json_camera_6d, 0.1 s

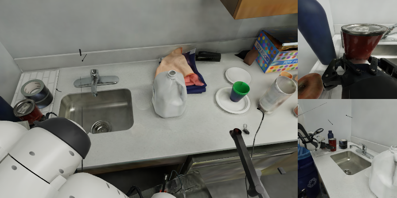R -537 89 902, -13 -54 83, 99 -12 8, 79. Camera 824, 0 -59 -80
{"arm": {"position": [-0.537, 0.089, 0.902], "rotation": [-0.057, -0.833, -0.551, 0.990, -0.119, 0.077], "gripper": 0.079}}

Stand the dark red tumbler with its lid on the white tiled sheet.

{"arm": {"position": [-0.537, 0.089, 0.902], "rotation": [-0.057, -0.833, -0.551, 0.990, -0.119, 0.077], "gripper": 0.088}}
